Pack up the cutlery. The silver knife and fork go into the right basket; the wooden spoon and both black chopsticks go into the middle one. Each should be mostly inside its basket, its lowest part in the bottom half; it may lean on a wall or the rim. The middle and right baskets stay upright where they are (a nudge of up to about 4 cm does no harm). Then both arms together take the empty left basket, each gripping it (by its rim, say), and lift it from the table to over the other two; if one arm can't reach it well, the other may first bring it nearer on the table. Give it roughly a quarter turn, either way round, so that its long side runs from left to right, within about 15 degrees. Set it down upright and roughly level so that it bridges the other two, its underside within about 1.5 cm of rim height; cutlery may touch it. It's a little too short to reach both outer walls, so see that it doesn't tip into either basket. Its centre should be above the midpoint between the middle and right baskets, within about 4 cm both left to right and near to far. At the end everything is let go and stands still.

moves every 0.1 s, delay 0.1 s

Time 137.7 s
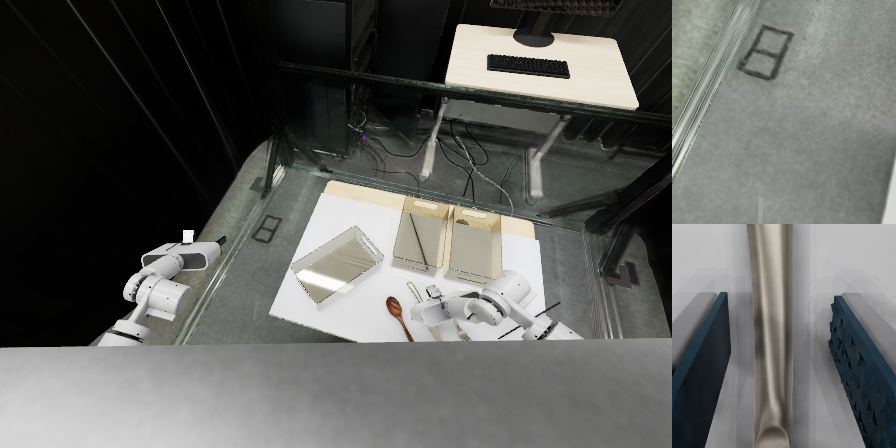C556 R561721325488592537595500531031e622634251 L397692368500567574600498502094e394640239 E500556

R500500500500500499470
R500500500500500500480
R500500500500500500488
R500500500500500500489
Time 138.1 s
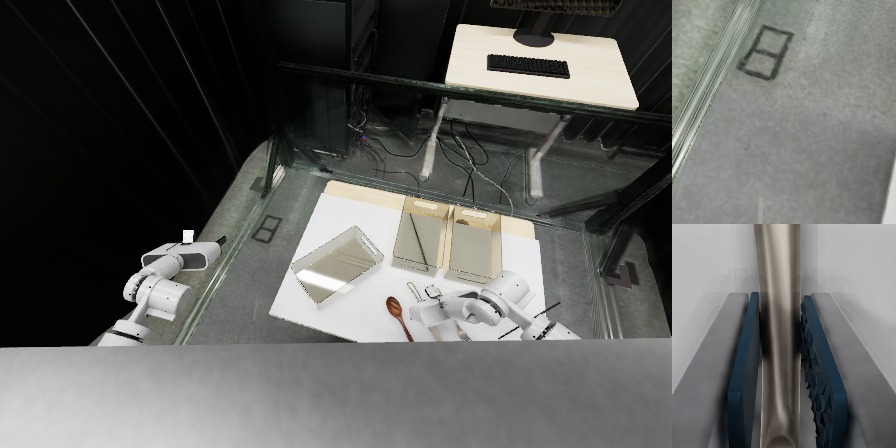C556 R560721325488592537595500531012e621634251 L397692368500567574600498502094e394640239 E500556

R500500500500500500489
R500489500
R500477500
R500473500
R500474500
R500485500
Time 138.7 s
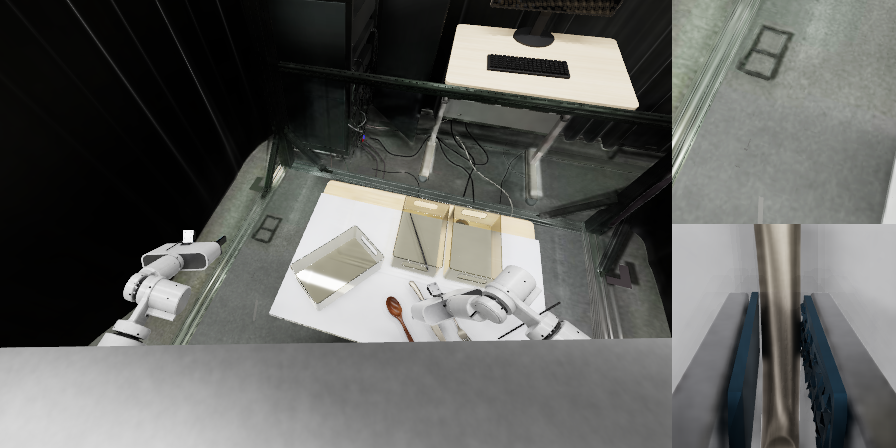C556 R560714324489593536595500531012e623633251 L397692368500567574600498502094e394640239 E500556

R501496501
hold
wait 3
R500491500
R500482500
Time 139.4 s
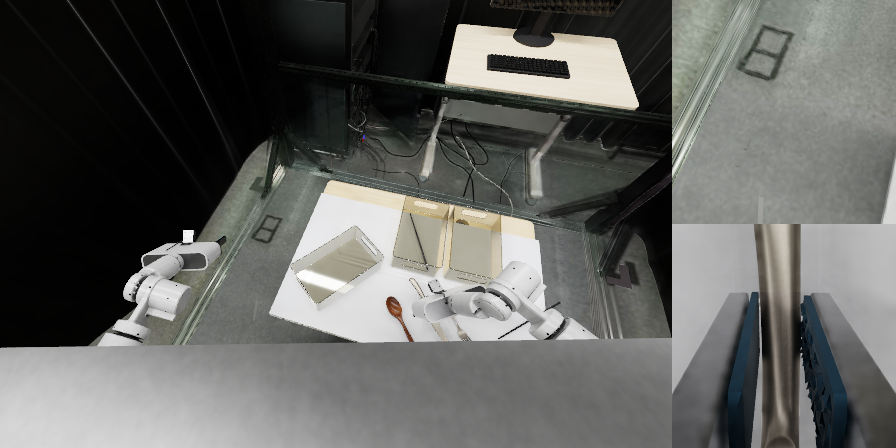C556 R560710324489593536595500531012e624633253 L397692368500567574600498502094e394640239 E500556

R506471508500501500490
R513464515
R528477533500504500490
R541493548500506500490
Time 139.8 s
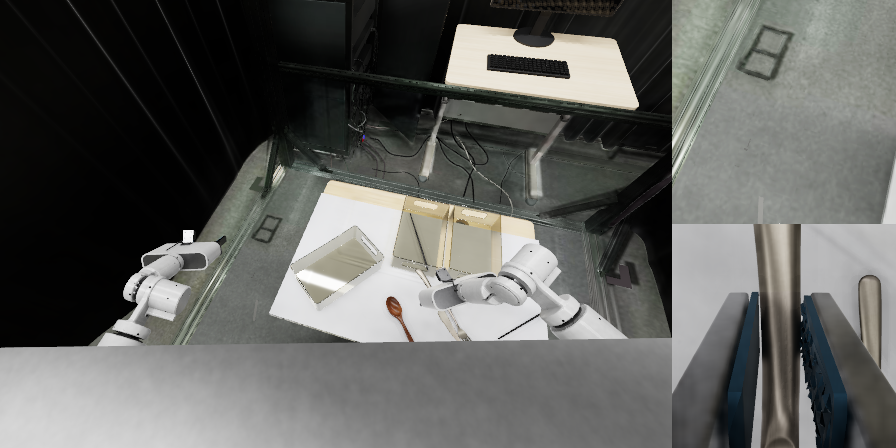C556 R564699329489593536596500529012e627630258 L397692368500567574600498502094e394640239 E500556

R547498554501507500490e519483525
R547499554501507500490e515483525
R547499555500506500490
R546498554500506501490
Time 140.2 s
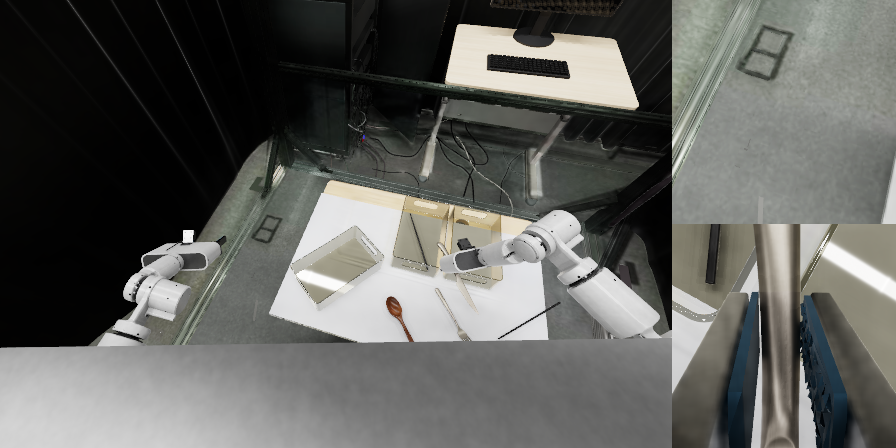C556 R581698348493593537598499521012e633625267 L397692368500567574600498502094e394640239 E500556

R546498554501507501490
R546499554500507500490
R536508544500505500490
R526517534501504500490
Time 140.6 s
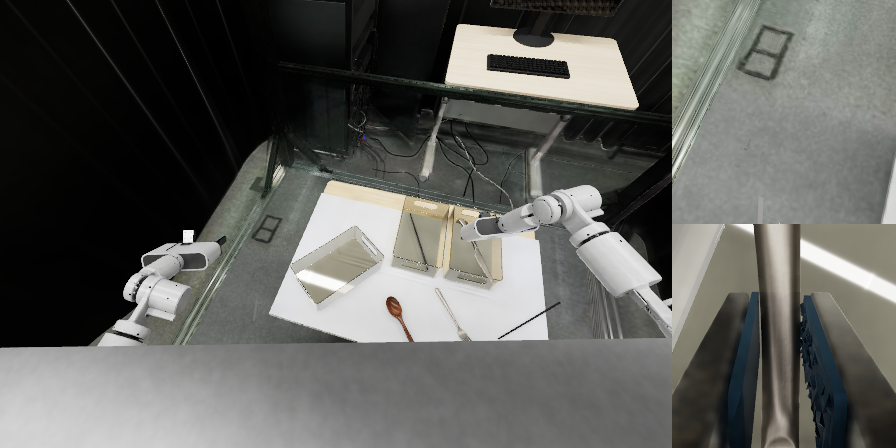C556 R603699373496593538599499511012e632618279 L397692368500567574600498502094e394640239 E500556

R513534517
R502547504
R498541500
R498529500
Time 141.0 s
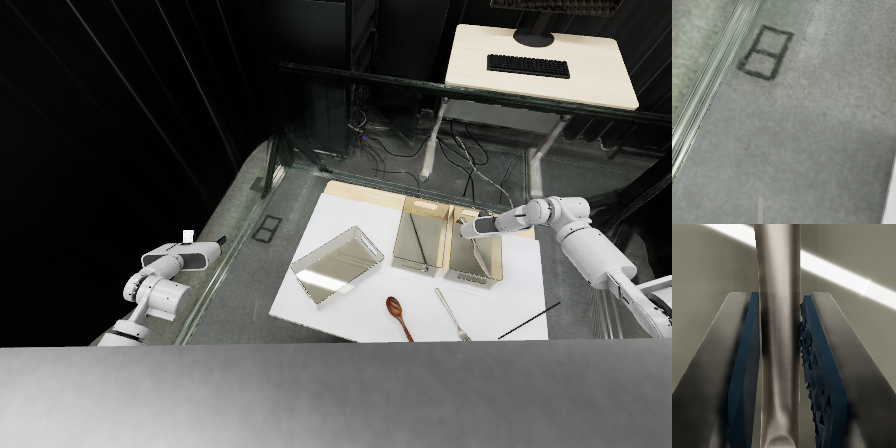C556 R609714379497592538600499509012e625618285 L397692368500567574600498502094e394640239 E500556

R498515500500500501518
R498504501500500501518
R500501500500500500512
hold
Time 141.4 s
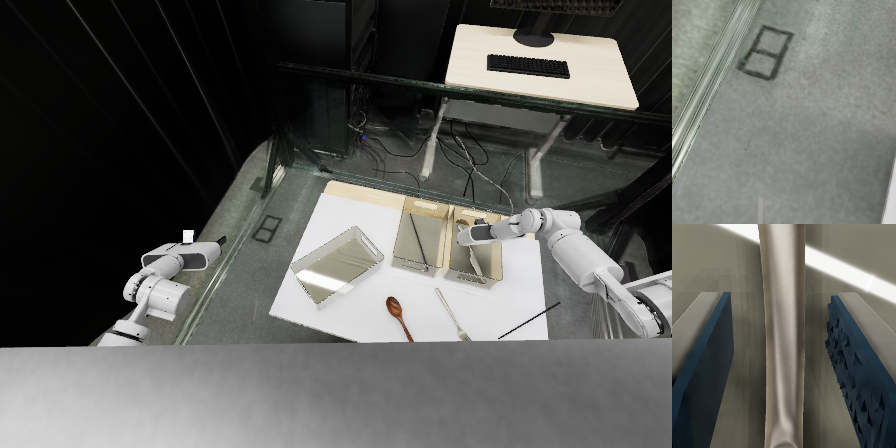C556 R608720379497593538600500509029e621619286 L397692368500567574600498502094e394640239 E500556

hold
hold
R498491495
R496483490499499500500
R487464467497496499508
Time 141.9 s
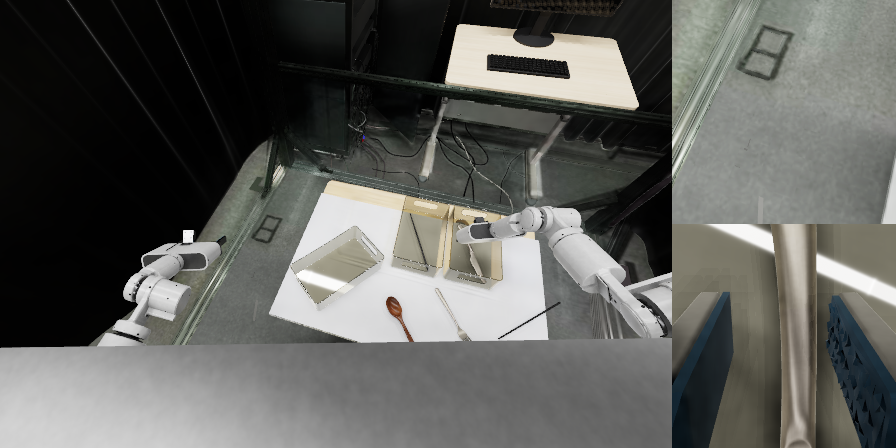C556 R607717379496592539600501509029e624619283 L397692368500567574600498502094e394640239 E500556

R477447447496494499508
R475461435495492498500
R475478433495493498500
R474494433495493498500
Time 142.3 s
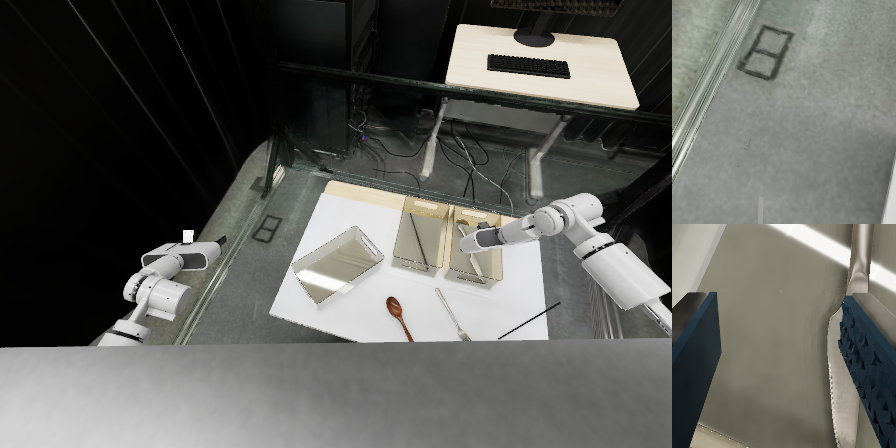C556 R597699358494594533599500517037e637620272 L397692368500567574600498502094e394640239 E500556

R473503435495492498500
R472523435495493499500e496515469
R472540436495493499500e489519465
R478540450496495499500
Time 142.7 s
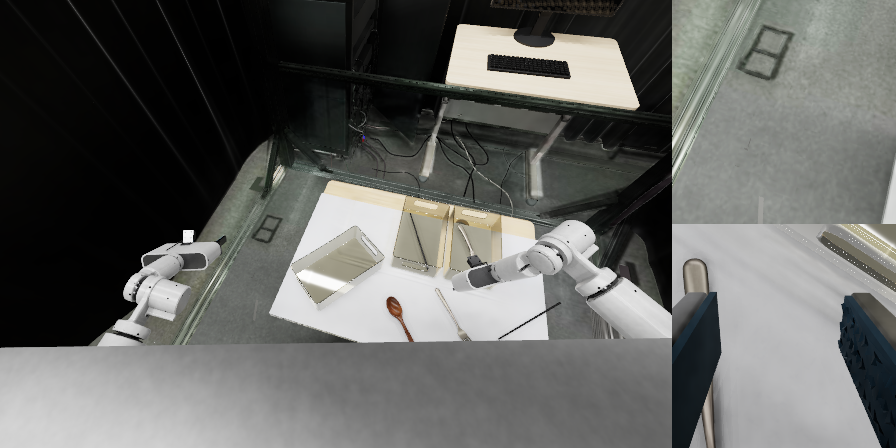C556 R586704330494596526596499527037e639624261 L397692368500567574600498502094e394640239 E500556

R485532468497497500500
R493517485
R498505496
hold
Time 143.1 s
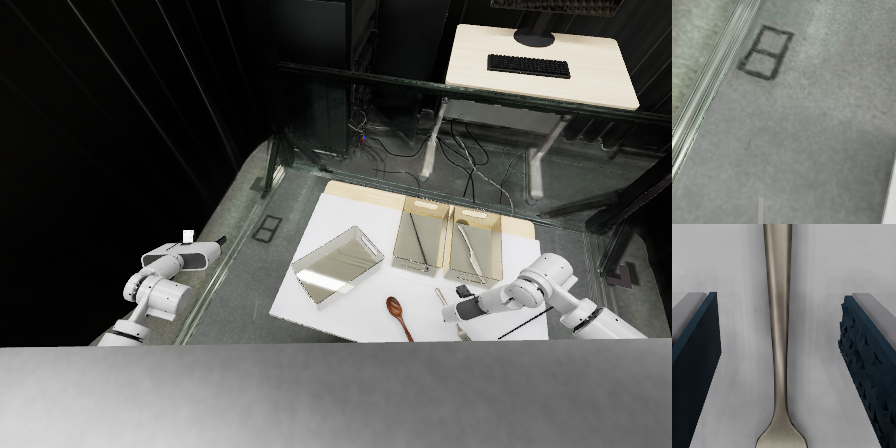C556 R581715317493598521595500531037e636628254 L397692368500567574600498502094e394640239 E500556

hold
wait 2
R500506500500500500489
R500512500501500500489
R500515500501500500494
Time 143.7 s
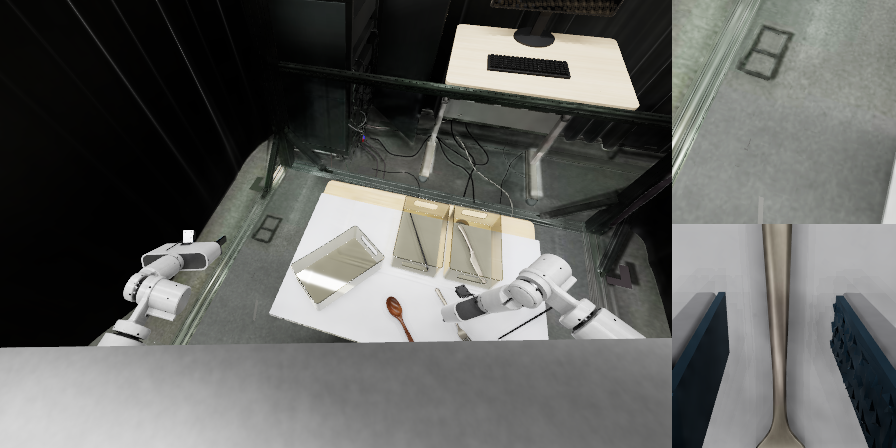C556 R581717318493597522595500531030e635628254 L397692368500567574600498502094e394640239 E500556

R500516500
R499510500
R499505500
R500502500500499500473
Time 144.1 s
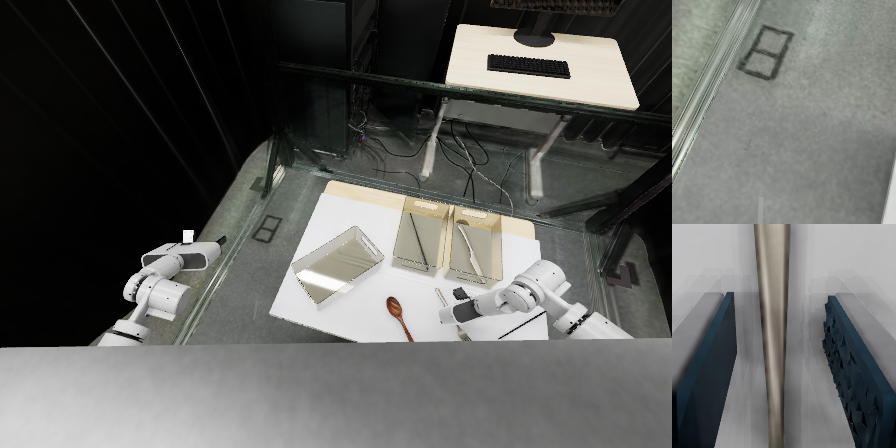C556 R581722319493597523595500531027e634629253 L397692368500567574600498502094e394640239 E500556

R501501500500499500473
R500500500500500500484
R500500499500500500492
R500500499500500500492
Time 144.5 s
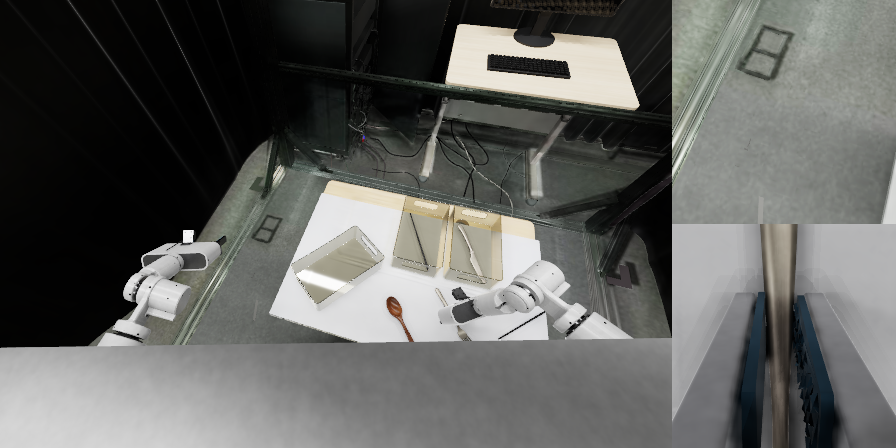C556 R580722319493597523595500532008e633629253 L397692368500567574600498502094e394640239 E500556

R500500500500500500492
R500489500
R500478500
R500474500
R501473500
R501485500
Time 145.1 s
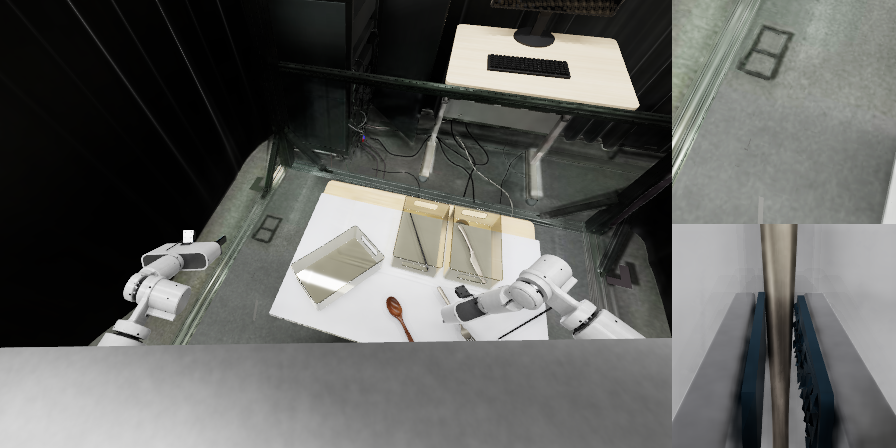C556 R580714318493597522595500532008e636628253 L397692368500567574600498502094e394640239 E500556

R501496501
R500500500
hold
R500491500
R500482500
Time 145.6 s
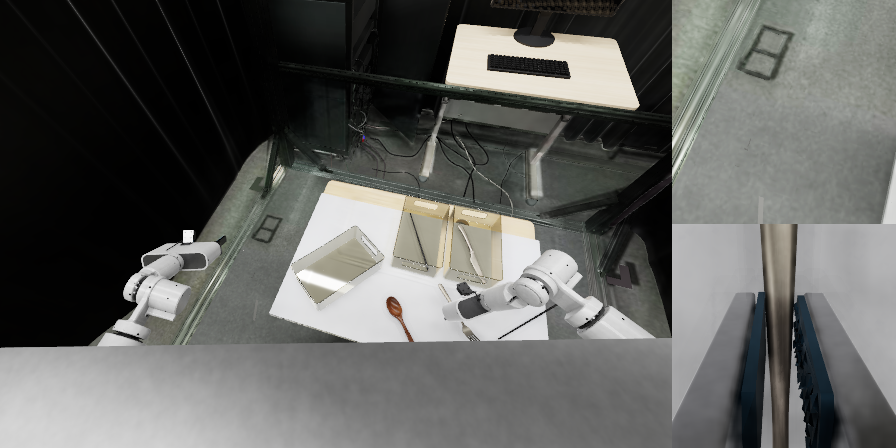C556 R580711318493597522595500532008e637627255 L397692368500567574600498502094e394640239 E500556

R503471510500502500492
R507463519500505500492
R514476541500509500492
R521492559500512500492e490492534
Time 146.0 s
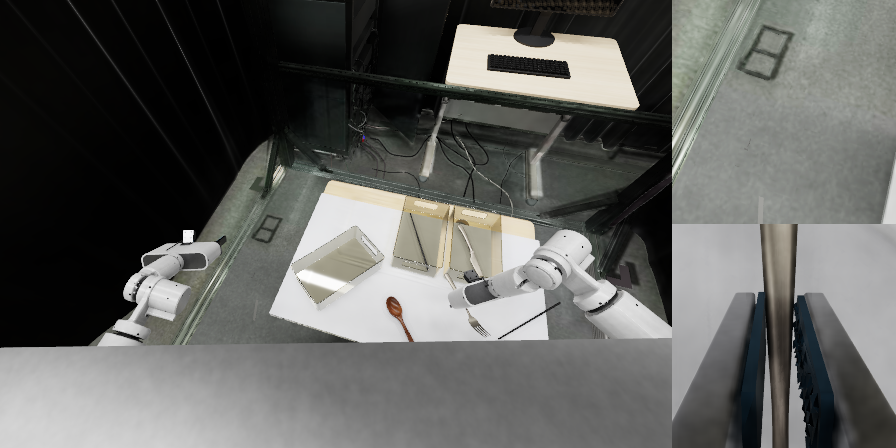C556 R583700324494597522596500527008e638624261 L397692368500567574600498502094e394640239 E500556

R523497567500514500492e484492537
R522498567500514500492
R521499567500514500492
R522499567500515500492
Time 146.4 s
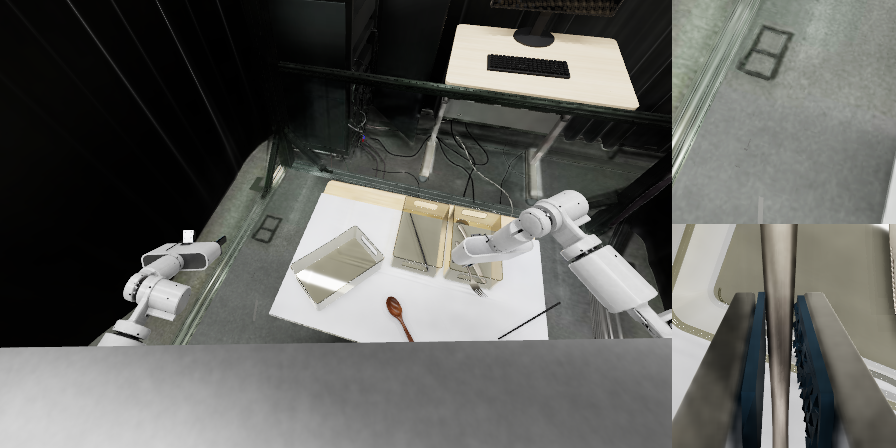C556 R593699351499598522600499507008e631621276 L397692368500567574600498502094e394640239 E500556

R517509555501512501492
R513519545501509501492
R507534523500505500492
R500544507
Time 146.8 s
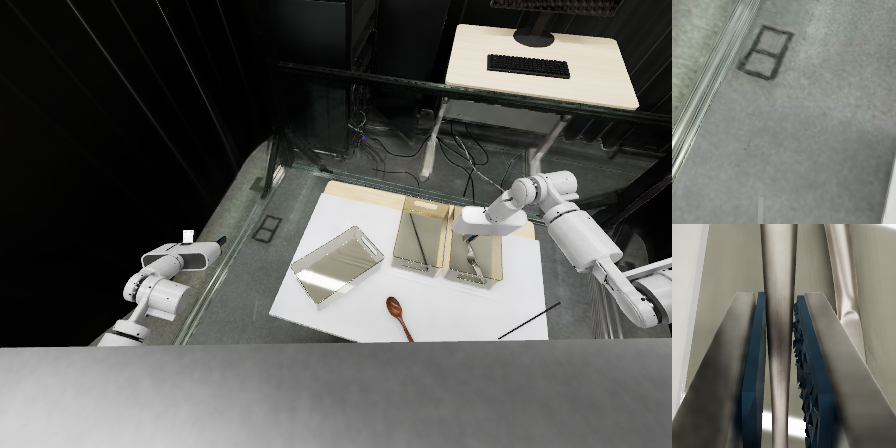C556 R601705372503597523600499491008e619616289 L397692368500567574600498502094e394640239 E500556

R498537501
R498526500
R498513499500500500518
R499503500500500500518
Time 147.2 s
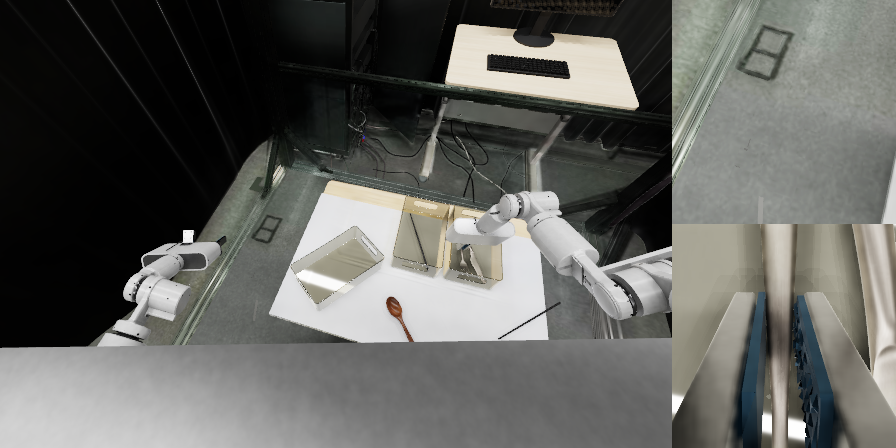C556 R600719373503597522600500490011e612616292 L397692368500567574600498502094e394640239 E500556

R500501500500500500512
hold
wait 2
R500491500
R501482499
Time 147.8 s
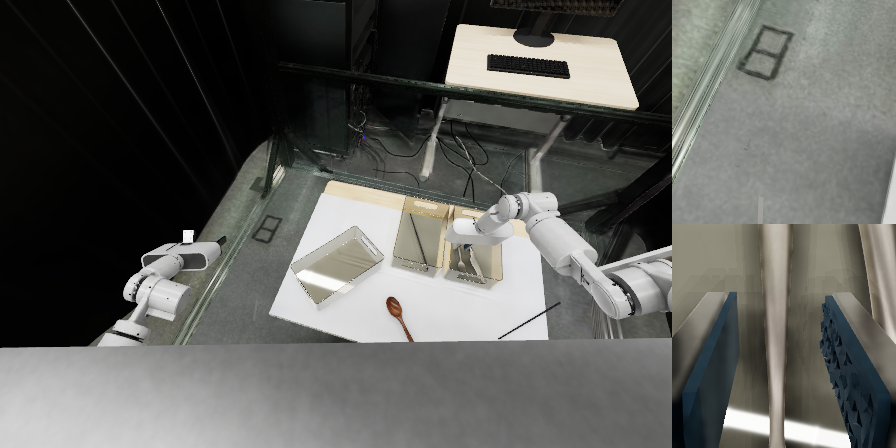C556 R600719373503597523600500490025e613616291 L397692368500567574600498502094e394640239 E500556

R511463481502509499509
R521447464503517498509
R532462445503522496500
R536478439505527495500
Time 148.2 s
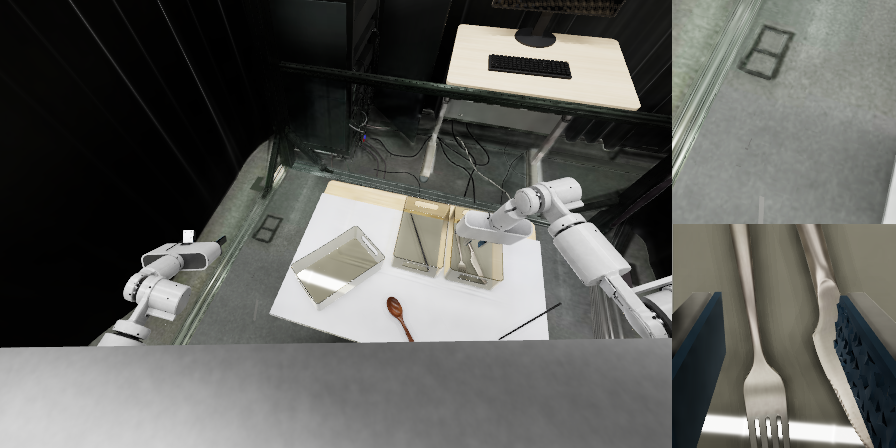C556 R605701365508596526596500472034e625620281 L397692368500567574600498502094e394640239 E500556

R537493434505528495500
R536499436505527495500
R537509435504527495500e509515446
R535516436505528496500e504514445
